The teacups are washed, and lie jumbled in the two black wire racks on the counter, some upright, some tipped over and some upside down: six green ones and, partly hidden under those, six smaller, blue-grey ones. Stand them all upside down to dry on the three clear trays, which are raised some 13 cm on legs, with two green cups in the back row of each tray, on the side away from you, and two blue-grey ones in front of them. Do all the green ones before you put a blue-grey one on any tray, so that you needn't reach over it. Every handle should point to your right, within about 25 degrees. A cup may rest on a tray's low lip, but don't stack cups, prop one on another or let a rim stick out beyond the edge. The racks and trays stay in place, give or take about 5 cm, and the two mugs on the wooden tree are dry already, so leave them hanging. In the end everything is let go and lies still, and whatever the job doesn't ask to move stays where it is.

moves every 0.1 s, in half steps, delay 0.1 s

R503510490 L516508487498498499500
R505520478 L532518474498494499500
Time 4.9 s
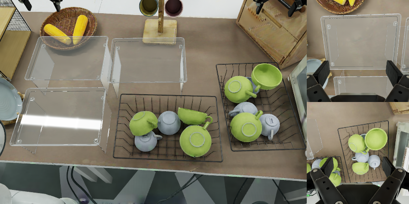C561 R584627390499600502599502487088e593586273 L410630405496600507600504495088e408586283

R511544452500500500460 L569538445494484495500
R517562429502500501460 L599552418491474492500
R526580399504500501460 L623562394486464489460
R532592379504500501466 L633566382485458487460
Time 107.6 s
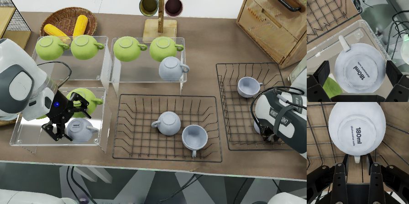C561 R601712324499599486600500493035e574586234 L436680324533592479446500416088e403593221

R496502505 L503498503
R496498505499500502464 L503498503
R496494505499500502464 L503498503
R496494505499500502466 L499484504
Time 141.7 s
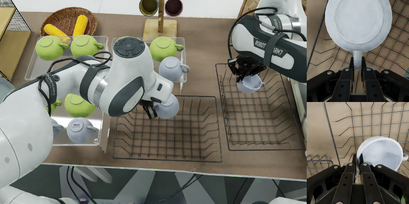C561 R571681370490599486598507484006e590584264 L489683344507600505542502409012e414584250

R389404455416586558493 L401358554486376501490
R387410461408580559493 L395380561486374501490
R384412464399572554493 L388404566487372503490
R384412464392566549493 L386420569487372503490
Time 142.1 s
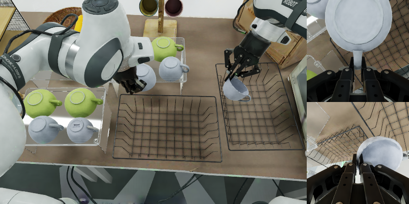C561 R555668361454580462577515438006e594585270 L474663352504600504587499451012e414585244

R380410460384558540493 L383434572490372502490
R378406456380552533493 L382444574490372502490
R383412456383542523493 L381458578493372502490
R386422456389532515493 L380468580493370502490
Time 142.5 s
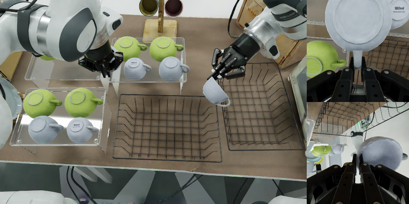C561 R537657354427542446553484416006e599589280 L455655363500600504599500516012e416585246

R408442461418520508493 L380482583495370503490
R429458467442514504493 L379492584496372502490
R458468478466508503493 L379506587496372502490
R479472488482506503493 L379518590499372502490
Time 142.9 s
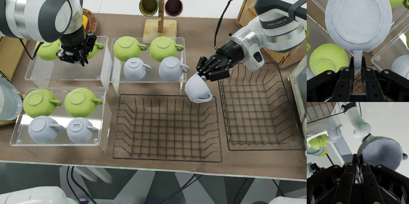C561 R524651349420516442545453424006e599590283 L435655374495600503567501574012e417584254

R492474494489506504493 L385546589502382501490
R495476496493506505493 L392570590503392503490
R497476497493504505493 L431582568503428500490
R498476496496504505493 L466586547501460498490
